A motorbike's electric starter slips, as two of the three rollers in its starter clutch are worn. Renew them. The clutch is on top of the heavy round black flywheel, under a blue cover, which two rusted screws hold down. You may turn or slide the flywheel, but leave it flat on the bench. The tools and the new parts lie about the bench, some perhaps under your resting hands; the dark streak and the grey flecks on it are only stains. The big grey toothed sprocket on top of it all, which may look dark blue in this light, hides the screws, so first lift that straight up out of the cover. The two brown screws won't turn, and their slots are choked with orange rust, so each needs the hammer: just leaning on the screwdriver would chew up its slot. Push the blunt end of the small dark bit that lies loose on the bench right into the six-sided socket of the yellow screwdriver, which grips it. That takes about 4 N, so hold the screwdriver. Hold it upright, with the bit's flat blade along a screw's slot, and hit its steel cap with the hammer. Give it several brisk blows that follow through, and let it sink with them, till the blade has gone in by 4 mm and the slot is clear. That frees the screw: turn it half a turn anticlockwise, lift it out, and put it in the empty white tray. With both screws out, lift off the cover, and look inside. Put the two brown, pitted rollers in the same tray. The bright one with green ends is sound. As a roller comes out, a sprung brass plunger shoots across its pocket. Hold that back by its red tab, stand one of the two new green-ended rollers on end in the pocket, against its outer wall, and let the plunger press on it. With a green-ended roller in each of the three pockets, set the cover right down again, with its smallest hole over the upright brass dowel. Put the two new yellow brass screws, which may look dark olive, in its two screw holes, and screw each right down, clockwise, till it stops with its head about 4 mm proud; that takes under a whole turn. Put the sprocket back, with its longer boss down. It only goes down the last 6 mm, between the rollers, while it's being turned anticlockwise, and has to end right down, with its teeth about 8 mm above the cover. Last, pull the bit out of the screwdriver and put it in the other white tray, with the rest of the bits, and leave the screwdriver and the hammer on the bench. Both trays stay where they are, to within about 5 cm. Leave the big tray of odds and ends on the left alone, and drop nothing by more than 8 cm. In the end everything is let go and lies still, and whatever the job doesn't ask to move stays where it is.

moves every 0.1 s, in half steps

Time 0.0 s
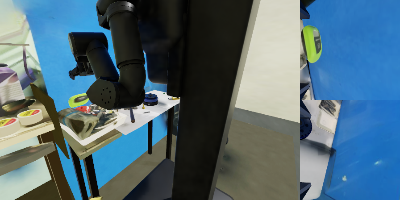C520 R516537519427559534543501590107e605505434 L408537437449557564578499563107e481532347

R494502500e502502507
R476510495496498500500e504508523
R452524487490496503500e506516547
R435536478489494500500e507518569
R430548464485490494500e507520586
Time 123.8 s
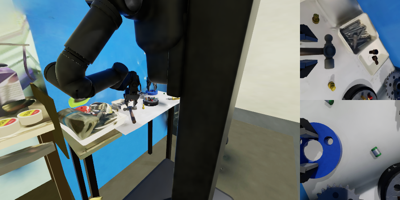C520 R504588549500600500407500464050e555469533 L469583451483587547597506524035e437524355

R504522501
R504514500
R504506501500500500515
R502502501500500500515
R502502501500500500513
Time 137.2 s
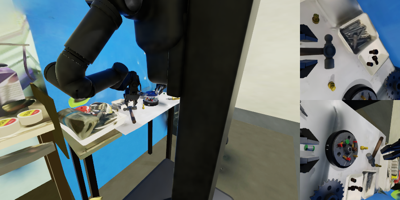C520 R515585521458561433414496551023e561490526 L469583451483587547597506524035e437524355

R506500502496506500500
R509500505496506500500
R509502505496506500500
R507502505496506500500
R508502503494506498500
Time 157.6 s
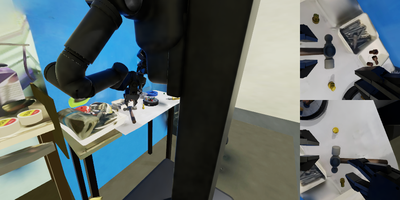C520 R475573476479592467409469472019e536463532 L469583451483587547597506524035e437524355

R483508494492546493500e476494495
R494514504498546489500e474494495
R506518513503542486500e474494495
R520520516506540485500e477494494
R532524522508536484500e479494494
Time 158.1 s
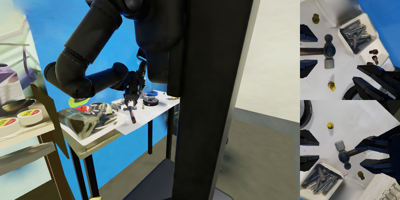C520 R476577479477595477403480513019e530462531 L469583451483587547597506524035e437524355

R542524524511532481500e479496494
R552522528514528480500e479496494
R555516524515522482500e481496495
R558512523516518480500e483496494
R556508521513514481500e483496494
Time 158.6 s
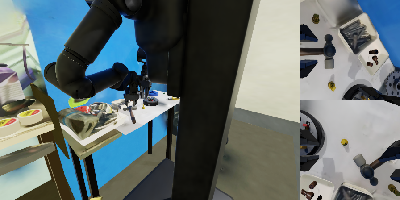C520 R488582485490599492406493533019e526461530 L469583451483587547597506524035e437524355

R547504517512510485500e487496495
R542502518511508487500e489496496
R532502512508506490500e491498497
R519500507504502495500e494498498
R508500503e498500499
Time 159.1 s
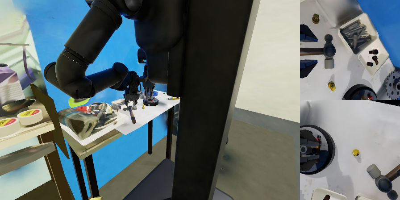C520 R498582488500600499408500539019e524460529 L469583451483587547597506524035e437524355

hold
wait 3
R499504502
R499508502
R500512500
R501512498
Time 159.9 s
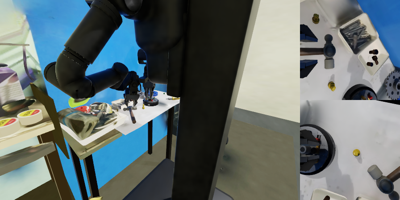C520 R498584489500600500408500539019e524461529 L469583451483587547597506524035e437524355

R501510498
R500510500
R500510500
R500510500
R498508499
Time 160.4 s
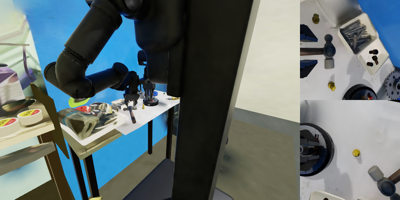C520 R498586489500600500408500539019e523463529 L469583451483587547597506524035e437524355

R498504499
hold
hold
hold
R500500500500498500481
R500500500500498500481
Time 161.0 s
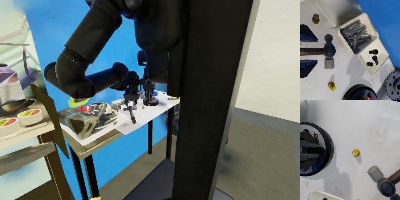C520 R497586489499600500408500539013e523463529 L469583451483587547597506524035e437524355

R502500501501500498487
R502500501501500498487
R500500500500500500487
R500460500
R500420500
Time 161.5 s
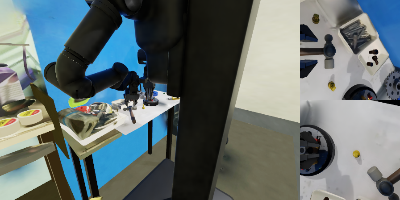C520 R498581488501600500408501538013e523461529 L469583451483587547597506524035e437524355

R497440501
R492478504
hold
hold
hold
R502500501500454500490
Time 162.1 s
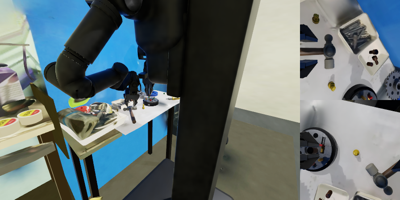C520 R497576488499600499405499532013e524455529 L469583451483587547597506524035e437524355

R502500501500406500490
R500500504503428497490
R491502514504466495490
R473504509502478501490
R476504508502482501490
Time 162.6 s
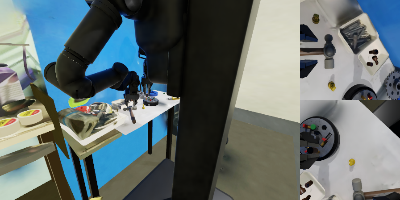C520 R493577489500600500401500486013e514447523 L469583451483587547597506524035e437524355

R476504506501482498490
R472504507500480500490
R471506509502478501490
R478504509502482501490
R476504506500482500490e496506499
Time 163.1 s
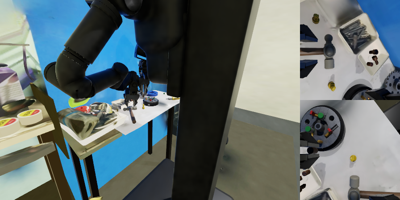C520 R487578490500600500405500469013e509445520 L469583451483587547597506524035e437524355

R474504507501480498490e499508502
R471506504500480500490
R473504503499482502490
R475504504500482500490
R474506507502480501490e497512501
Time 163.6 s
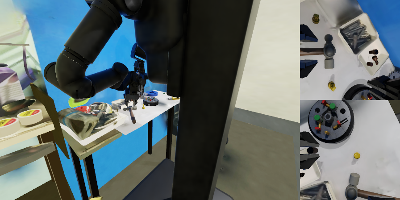C520 R480579491500600500412500452013e507446519 L469583451483587547597506524035e437524355

R472506507502478501490e500516504
R476506502498482499490
R473504503500482500490
R471504504500480500490
R470504502500478500490e500520504
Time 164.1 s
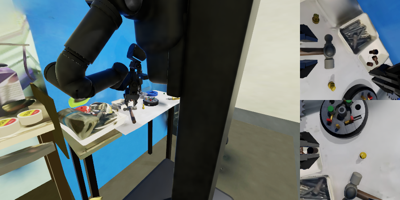C520 R474580492500600499421500439013e505448518 L469583451483587547597506524035e437524355

R473504505502482501490e509524510
R477506500497484501490
R476508502498480499490
R473508503500480500490
R476506502502482501490e501522503
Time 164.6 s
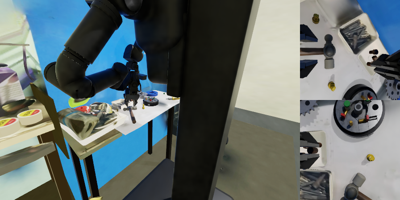C520 R468581493500600500435501424013e504452518 L469583451483587547597506524035e437524355

R487504500500490500490e514524514
R492510497
R494516498
R496516499500498500490
R497516497e510526508
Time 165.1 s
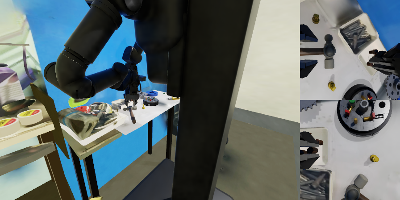C520 R466584493500600500437500422013e505457519 L469583451483587547597506524035e437524355

R498514499e515528512
R499514497497500501490
R497512497
R498510499
R496510499500498500490
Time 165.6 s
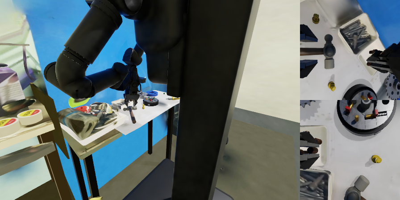C520 R465587493500600500437500422013e506461520 L469583451483587547597506524035e437524355

R496510499e509520505
R499510497e512522507
R499510497
R498510499500498500490
R498510499
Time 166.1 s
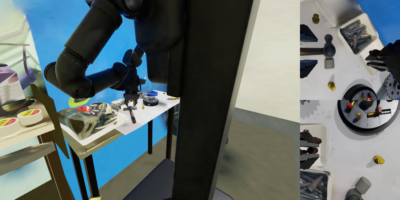C520 R465589494500600500438500421013e507465520 L469583451483587547597506524035e437524355

R499510497
R499512497e508520503
R498510499e511520506
R501504498
hold
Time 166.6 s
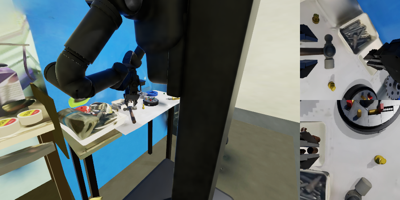C520 R464591493500600500439500421013e508468521 L469583451483587547597506524035e437524355

hold
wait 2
R501500498500498500514
R501500498500498500507
R500500500500500500505
hold
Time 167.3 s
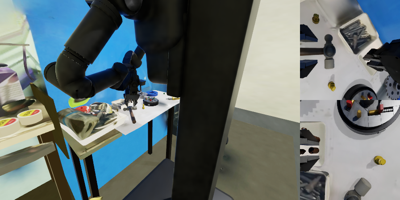C520 R464591493500600500439500421020e508467521 L469583451483587547597506524035e437524355

hold
hold
R500456500
R500410500
R508420514501488496506
R523454525504476489506
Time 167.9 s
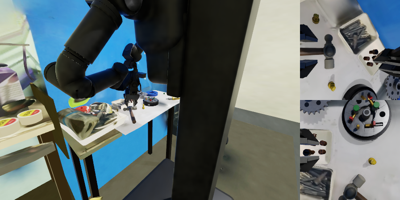C520 R467578494503600500444502417023e511459523 L469583451483587547597506524035e437524355

R529484530505478487505
R523496525504484489500
R524504522504484489500
R522504521503484491500
R520504520503484491500
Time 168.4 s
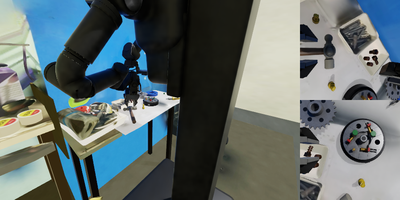C520 R473577500513599505459510410026e509456521 L469583451483587547597506524035e437524355

R522502521503484491500
R523502519503484491500
R522504521503484491500
R521504518504484489500e500512500
R523502519504484489500e501514503
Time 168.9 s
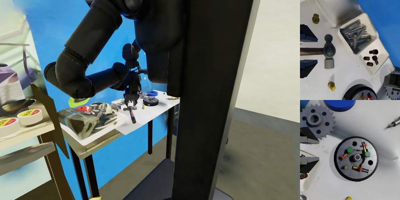C520 R479577505521597511474516405026e507456520 L469583451483587547597506524035e437524355

R522504515502486490500
R521504518503486491500
R523504519503484491500
R525504518502484490500
R525504518502484490500e502514501
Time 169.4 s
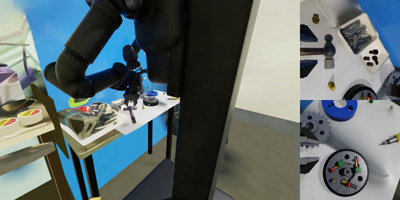C520 R485578510527595516489520403026e506458519 L469583451483587547597506524035e437524355

R523504519503484491500e503518503
R522504516503486491500
R522504516503484491500
R524504517502484488500
R525504518502484488500
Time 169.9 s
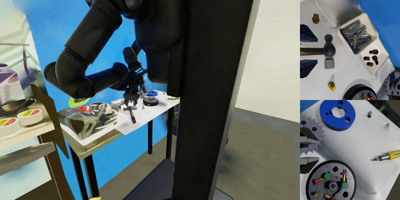C520 R491578515533592523505523403026e505460519 L469583451483587547597506524035e437524355

R523504519503484491500e503518503
R524504517503484491500e507520505
R522504515502486490500
R522504515502484490500
R524504517502484488500
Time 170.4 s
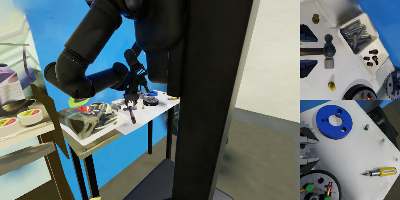C520 R496579520537588531521524405026e505463519 L469583451483587547597506524035e437524355

R526504516502484488500
R524504517503484491500e507520505
R526502516503484491500e511522506
R526504512502486490500
R522504515502484488500
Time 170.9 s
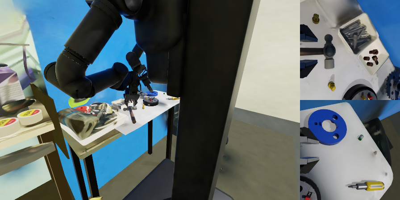C520 R502579524540583539537524410026e506466519 L469583451483587547597506524035e437524355

R524504515502484488500
R524504515502484490500e508518503
R526504516502484490500e509518503
R527506514502486490500
R526504516502484488500
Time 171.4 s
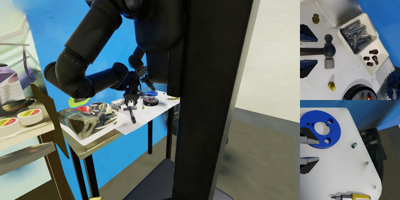C520 R507580529540579546550523416026e506469519 L469583451483587547597506524035e437524355

R526502516502484488500
R524502515502484488500
R524504515502484488500
R526504516502484488500
R526502516502484490500
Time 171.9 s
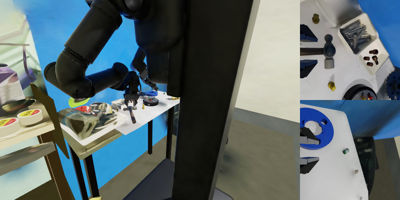C520 R514581534540574554565519426026e506472518 L469583451483587547597506524035e437524355

R526502516503484491500
R526502516504484489500
R527504519502484488500
R524504515502484488500
R526502516502484488500
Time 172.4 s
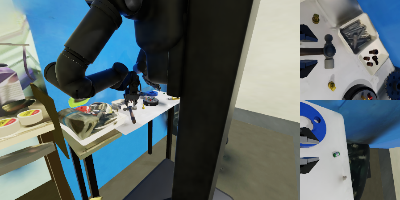C520 R519581539538568562576515437026e506474518 L469583451483587547597506524035e437524355

R526502516502482488500
R528502517502484488500
R524504515502484488500e489508490
R516502510503490492500e488504491
R514500509502490494500
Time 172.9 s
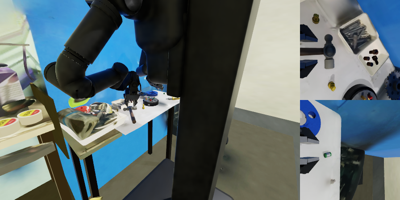C520 R524582543536564568584510447026e505476517 L469583451483587547597506524035e437524355

R515502512502490494500
R517502511501490492500
R516502510501490492500
R516500510503490492500
R514500509502490494500
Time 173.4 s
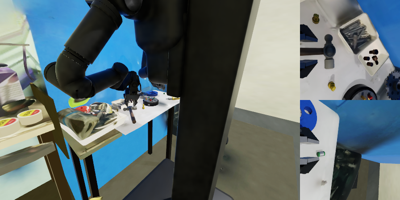C520 R528582546533561572589506454026e505478516 L469583451483587547597506524035e437524355

R511502506500492494500
R511504506500494496500
R509506505501494496500
R509506505501496496500
R507506505501496496500
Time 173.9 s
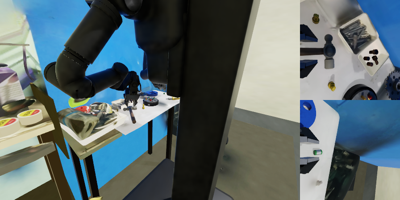C520 R530583547532560574591503458026e505480516 L469583451483587547597506524035e437524355

R507504505501496496500
R507506505501494496500
R506506507501494496500
R506506507501494496500
R506504507
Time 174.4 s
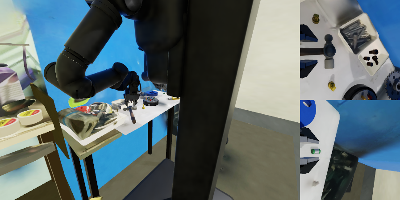C520 R531584548530558576593501462026e505482515 L469583451483587547597506524035e437524355

R507504505501496496500
R507506505501496496500
R505506504
R503502503
hold
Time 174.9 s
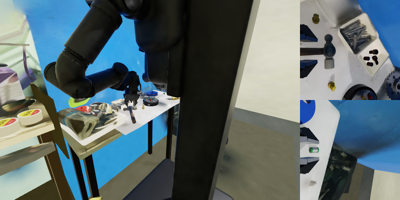C520 R532585549529557576593500464026e505484514 L469583451483587547597506524035e437524355

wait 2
R503518510e501512496
R509548529e508534490
R514552533e509538488
R511526517e505522493
R503506503
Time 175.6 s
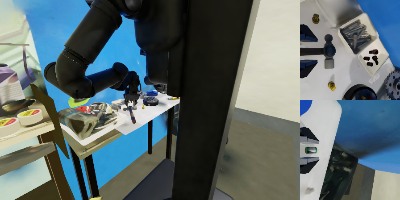C520 R534593554529557576593500464026e506489513 L469583451483587547597506524035e437524355

hold
hold
hold
R498500499500500500473
R498500499500500500473
R498500499500500500484
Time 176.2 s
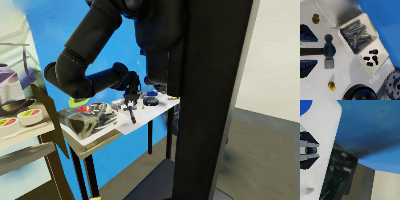C520 R534593554529557576593500464013e507488514 L469583451483587547597506524035e437524355

R500500500500500500487
R500500500500500500487
R500500500500500500487
R499494497494510511490
R498486495489518524490
R495480496487522529490
R496480494487524529490
